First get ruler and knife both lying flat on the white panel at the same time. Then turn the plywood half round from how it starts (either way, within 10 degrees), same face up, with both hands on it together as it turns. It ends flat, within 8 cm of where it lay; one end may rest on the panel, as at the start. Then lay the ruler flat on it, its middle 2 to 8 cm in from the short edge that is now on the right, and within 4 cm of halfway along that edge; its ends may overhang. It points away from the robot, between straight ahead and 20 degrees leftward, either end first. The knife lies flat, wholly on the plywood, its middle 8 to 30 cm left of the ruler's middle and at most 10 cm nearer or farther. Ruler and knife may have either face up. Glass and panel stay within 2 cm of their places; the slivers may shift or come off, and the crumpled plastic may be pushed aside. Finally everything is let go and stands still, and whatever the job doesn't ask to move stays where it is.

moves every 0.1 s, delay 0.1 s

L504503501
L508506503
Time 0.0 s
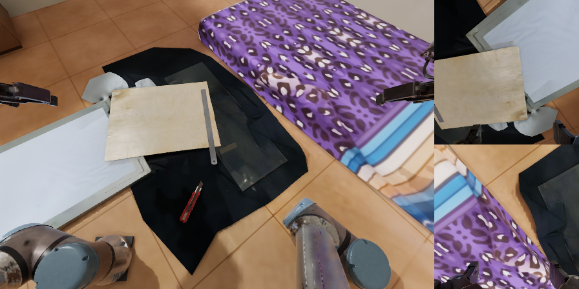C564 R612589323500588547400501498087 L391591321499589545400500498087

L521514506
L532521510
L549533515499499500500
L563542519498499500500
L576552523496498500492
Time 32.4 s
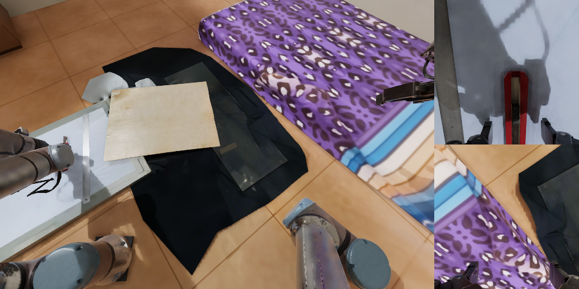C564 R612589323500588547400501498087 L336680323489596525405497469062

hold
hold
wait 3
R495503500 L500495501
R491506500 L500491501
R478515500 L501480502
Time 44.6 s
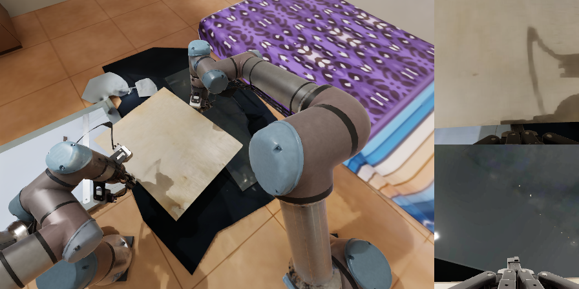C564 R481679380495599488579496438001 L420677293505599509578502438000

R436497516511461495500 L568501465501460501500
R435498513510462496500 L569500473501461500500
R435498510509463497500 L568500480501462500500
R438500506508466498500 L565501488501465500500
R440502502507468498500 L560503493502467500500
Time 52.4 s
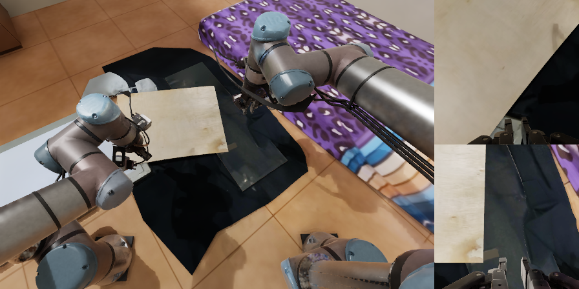C564 R534636349501600504599499517023 L429663315498600503574503433015

R574481470497500500522 L403493492494599510515
R572482471498500501526 L398492492496604511516
R570482472498500501522 L393492492497609512515
R565484474498500501526 L386491492499613513515
R560485475498500500523 L382491491501614513515
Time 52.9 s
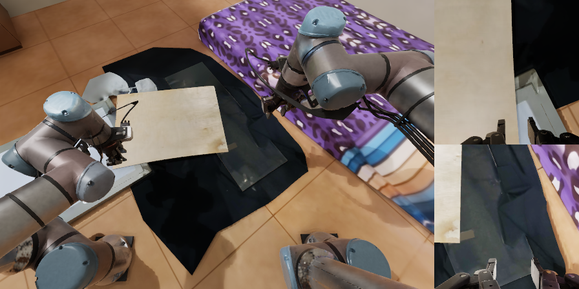C564 R556630341500600502599499517051 L409661314493600502511503401033

R543490482499500500514 L394492492501601512508
R537491484499500500523 L390492492503599512509
R533492486499500500514 L386491491504598512500
R530493487499500500518 L390491490505589511500
R527494488499500500518 L394492490505580510500
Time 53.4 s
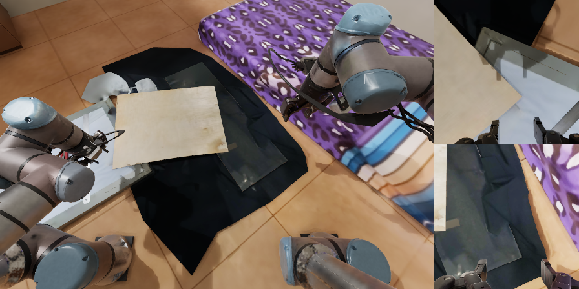C564 R570627335500600501599500517074 L389660313491599509445503416046

R522495491499500500510 L407493490505568508500
R516497493499500500507 L420494491504556507500
R511498495 L438495492503542506500
R506499497 L455497493502529504500
R503500498 L473498495501517503500
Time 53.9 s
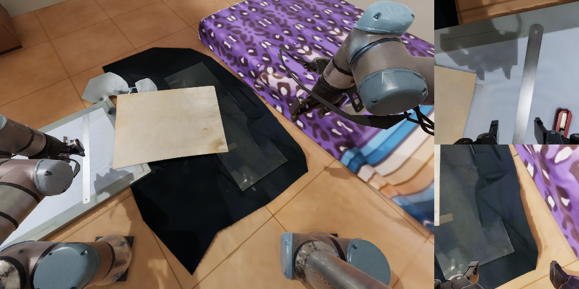C564 R576625333500600500599500517087 L368658311493598518409501458046

R502501499 L485499497501509501500
L493499499500504501500
L496499500
L498500501
hold
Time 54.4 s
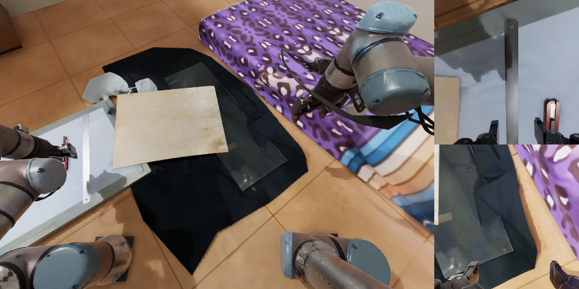C564 R577625332500600500599500517087 L363658310493598520405500468046

hold
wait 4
L500503503501500500500
L498506506
L495515517505501502500
L492524525508501503500
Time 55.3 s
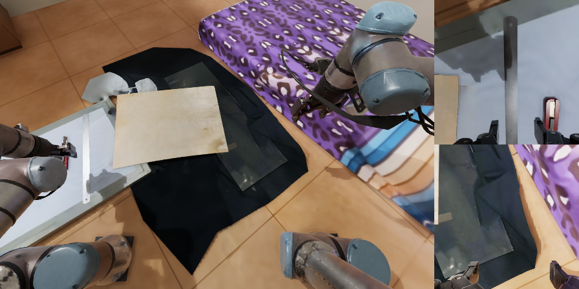C564 R577625332500600500599500517087 L362658312493598520405499468046

L488535536514501506500
L485543545518501507500
L486549543517501507500
L487553538516502507500
L491549526511501505500
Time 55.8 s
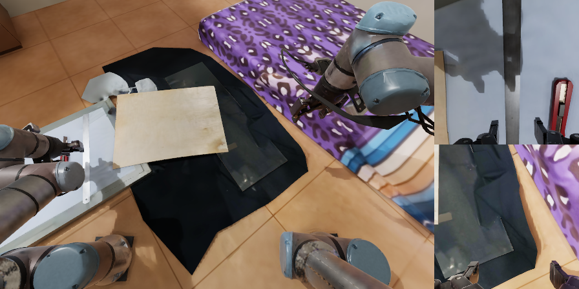C564 R577625332500600500599500517087 L359669323487594533405498469046

L494544516507501503500
L497533508504501502500
L498524503
L499515500
L500509499
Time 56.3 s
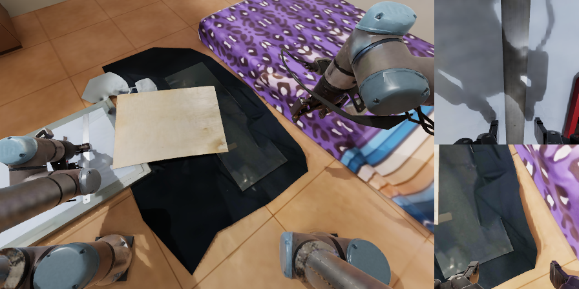C564 R577625332500600500599500517087 L357681328485590540405498469046

L500505499
L500503499
hold
hold
hold
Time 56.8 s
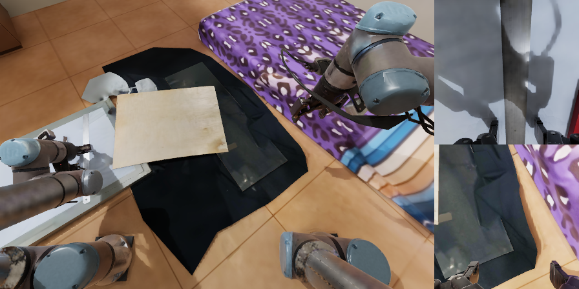C564 R577625332500600500599500517087 L357682328484590541405497470046

hold
hold
hold
L500500500500500500460
L500500500500500500460
L500500500500500500460
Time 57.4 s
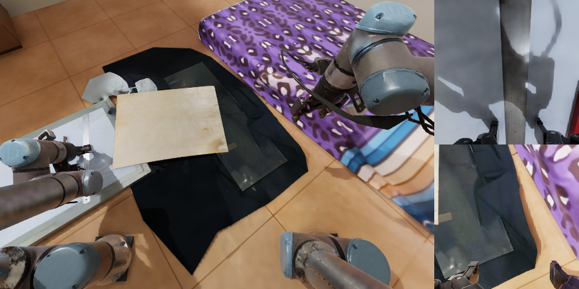C564 R577625332500600500599500517087 L357682328485590541405497470046

hold
L500501499499500500467
L501498499499500500474
L501498500500500500474
L501498500500500500474
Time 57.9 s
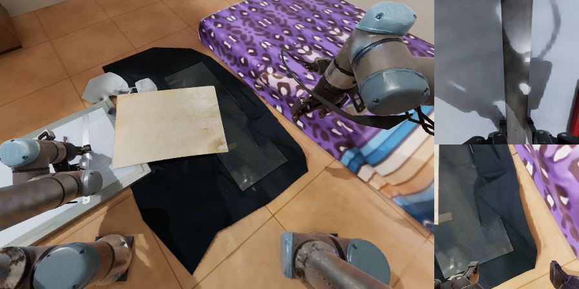C564 R577625332500600500599500517087 L357682328485590541405497470026

L501498500
hold
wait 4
L500495500
L500490500
L501478501
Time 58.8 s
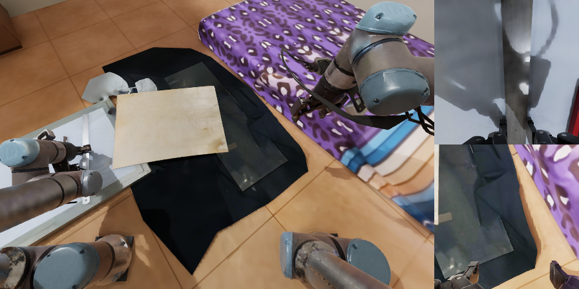C564 R577625332500600500599500517087 L357681328485590541405497470026

L502466502
L509460505
L516458507
L527462512
L537466515
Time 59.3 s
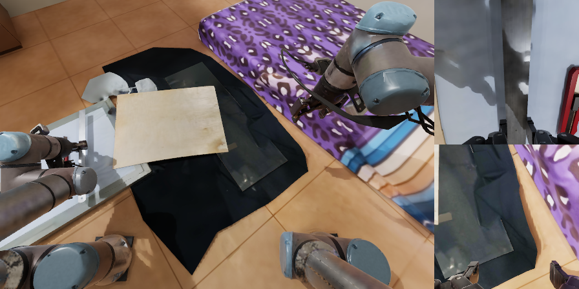C564 R577625332500600500599500517087 L359672328485590541405497470026

L549474520500501500490
L558481524
L573488530500502501490
L585492534
L596496538499503501490
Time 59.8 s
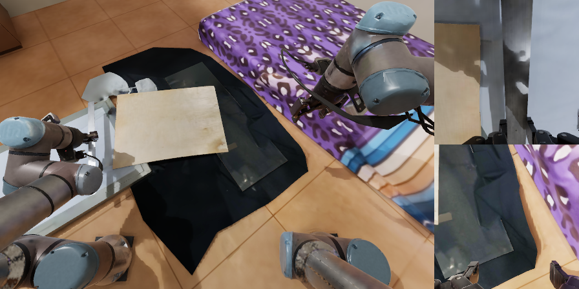C564 R577625332500600500599500517087 L374665334485590541404497471026

L603497541499503501490
L608499543499504501490
L611499543499504501490
L612500544500504501490
L613500544500504501490
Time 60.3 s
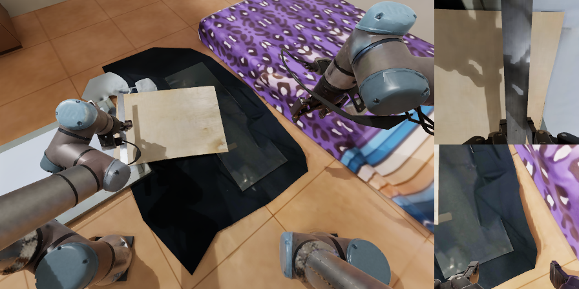C564 R577625332500600500599500517087 L405664347485590540404496474026

L614500544500504501490
L614501544500504501490
L614501544499504501490
L614501544499503502490
L613501543499503502490
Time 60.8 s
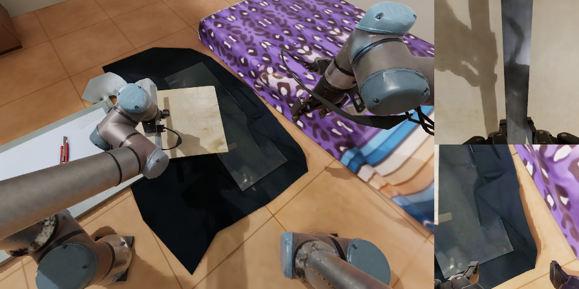C564 R577625332500600500599500517087 L439664360486590541403495478026

L612501543500503501490
L605502540500503501490
L598502538
L586506534
L576510530500502501490
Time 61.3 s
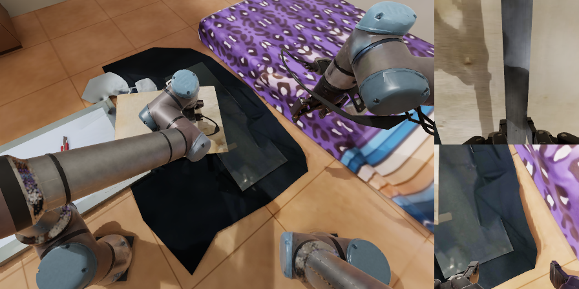C564 R577625332500600500599500517087 L471664373486590541402493481026

L564518525
L554524521
L542533517
L532540513
L522544509
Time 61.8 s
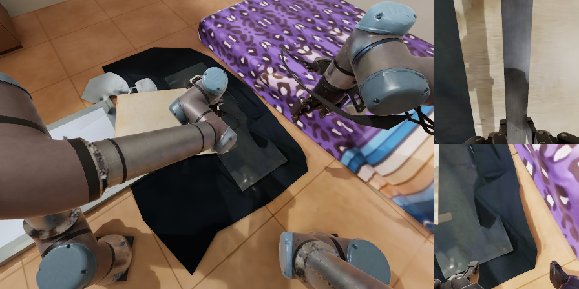C564 R577625332500600500599500517087 L490670380486590541402492482026

L514547506
L508540504
L504533502
L502523501499501500521
L501514500499501500521
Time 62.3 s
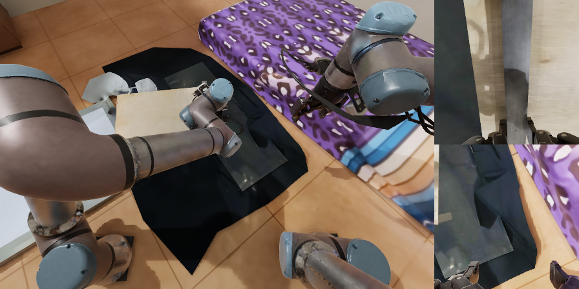C564 R577625332500600500599500517087 L494681382486590541402493482026

L500508500499501500521
L500505500500500500521
L499504500500500500514
L499503500
L499503500
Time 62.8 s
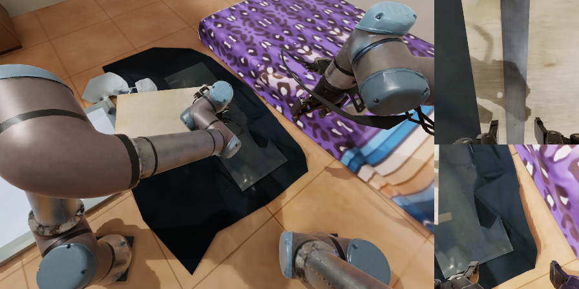C564 R577625332500600500599500517087 L494684382486590541402493483047

hold
hold
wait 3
L500493500
L500488500
L499474500
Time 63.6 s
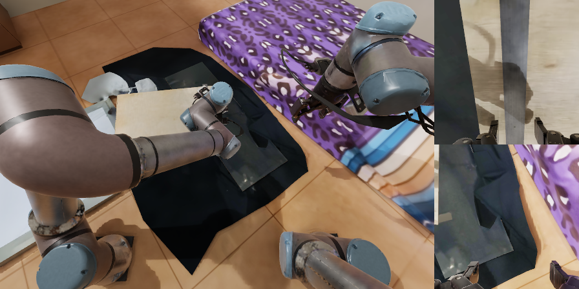C564 R577625332500600500599500517087 L494684382486590541402492483047

L499461500
L493453498
L487450495
L477454491499499499500
L469459487
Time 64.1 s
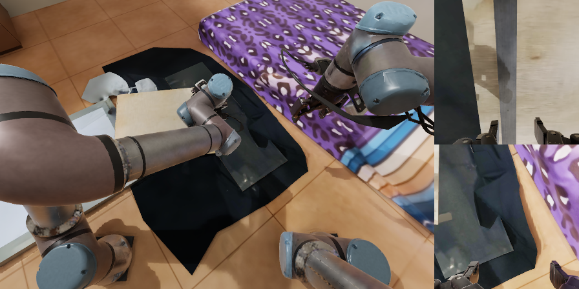C564 R577625332500600500599500517087 L492674381486590541402492483047

L457468481
L448475477
L435482472498499499500
L425488468
L412492463498498499505
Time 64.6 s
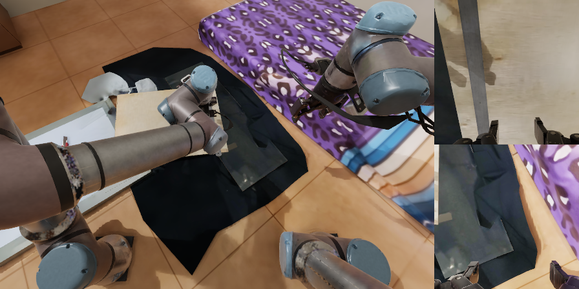C564 R577625332500600500599500517087 L479665376486591539402493482047

L402494459497498498505
L395495456497497498507
L391496454497497498507
L390496453497497498505
L389497453497497498500
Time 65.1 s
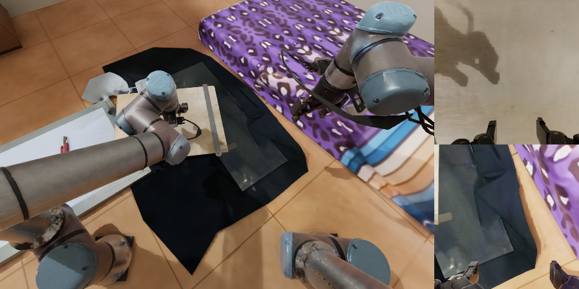C564 R577625332500600500599500517087 L449663364486592536402494479052

L388497452497496498500
L388497452496496498500
L388497452496496497500
L388497452496497497500
L389497452497497497505
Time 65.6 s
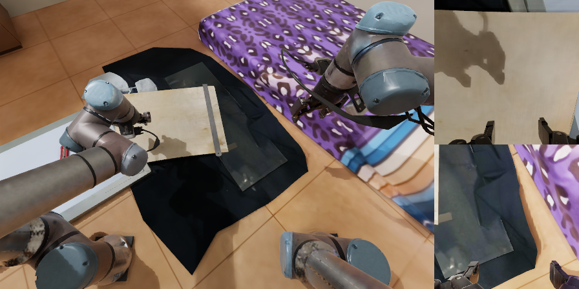C564 R577625332500600500599500517087 L415663350487594532403495475056

L389496452497497497505
L389496452497497498505
L388496451497497498505
L389497452497497498500
L390497452497497498500
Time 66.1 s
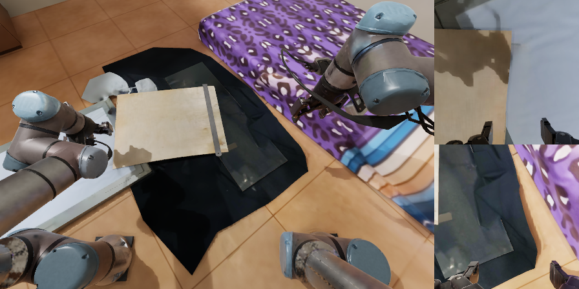C564 R577625332500600500599500517087 L380662336488595528404496472061

L397497455498498498500
L404497458
L419496465499499499500
L431497471
L448497478
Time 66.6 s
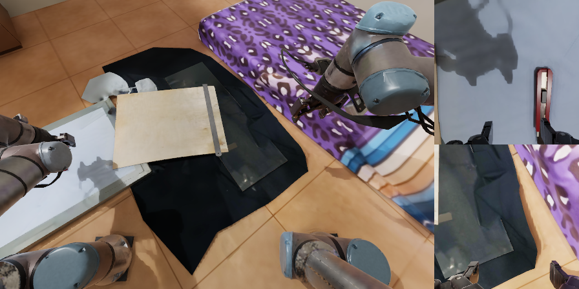C564 R577625332500600500599500517087 L350661323489596525405497470061

L462498484
L476498491
L486498495
L493498498
L496498500
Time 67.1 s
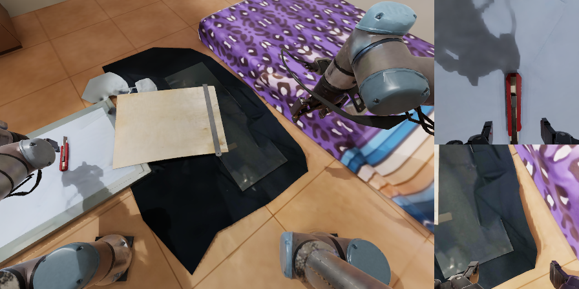C564 R577625332500600500599500517087 L339661318489596525405497470061

L498498501
L499498501
hold
hold
hold
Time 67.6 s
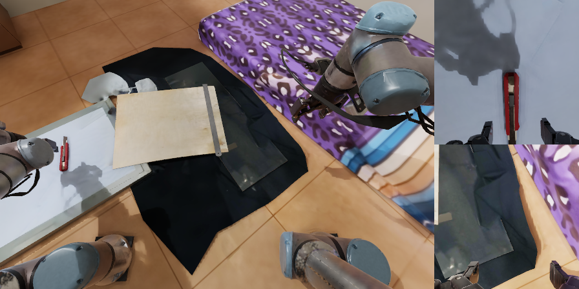C564 R577625332500600500599500517087 L338661318489596525405497470061

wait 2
L500506501
L500511503
L499528507
L498543511
L497552513
L496556514
L496549511
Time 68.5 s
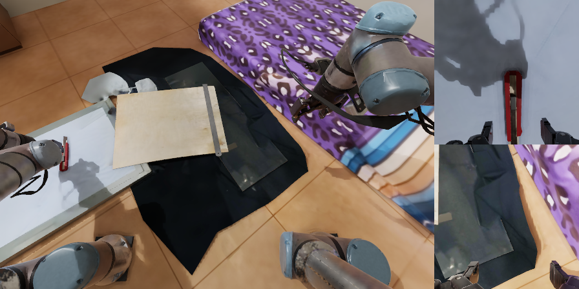C564 R577625332500600500599500517087 L338669321489596525405497470061

L497540509
L498527505500499499460
L499517502500499499460
L500509500500499499460
L500505499
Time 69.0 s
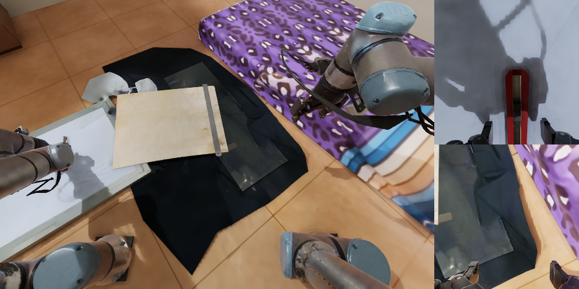C564 R577625332500600500599500517087 L337680323489596525405498470054

L500503499499500500460
L500502499499500500468
L500502499499500500472
L500502499499500500472
L500502499499500500472
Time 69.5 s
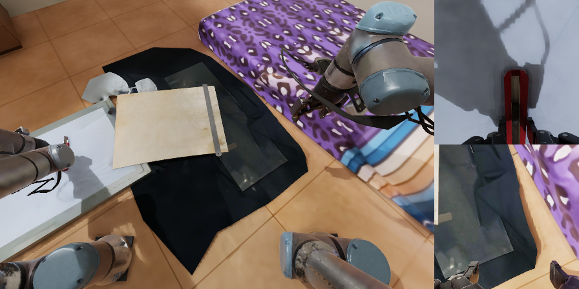C564 R577625332500600500599500517087 L337680324490596525405498469028

L500502499
L501502499
L501502498
L501502498
L501502498
L501502498
L501497498
L501492498
L502480499
L504468501
L511461507
L519459511
L532464516
